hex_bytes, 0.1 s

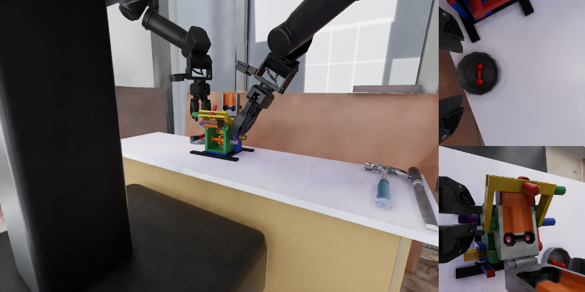R 62 142 748, -51 85 14, 52 17 84, 15. L -82 140 977, 0 100 0, -55 0 84, 65. Camera 231, 0 25 97, 100 0 0

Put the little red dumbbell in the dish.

7FD7E680B809801805DAF80080080080080080033A
